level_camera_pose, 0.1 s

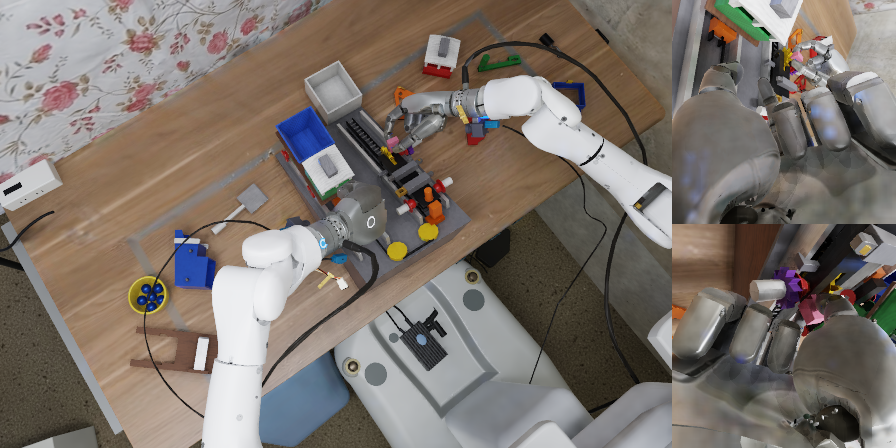R 121 1064 435, -45 66 -61, 30 -53 -79, 13, tips -57 -150 233, -55 -170 234, -29 -143 139, -8 -143 134, 11 -149 126. L 31 964 269, -24 78 58, 86 -10 49, 21, tips -62 151 219, -61 181 220, -33 153 124, -12 156 120, 8 161 112. Camera 1205, 0 97 24, 100 0 0
R530766359455566439530447421013t500500500i500500500m500500500r500500500l500500500 L508741317476578558586490549021t500500500i500500500m500500500r500500500l500500500

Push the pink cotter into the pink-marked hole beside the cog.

R530765359455566439530447421022t498503501i499497501 L508741317476578558586490549023
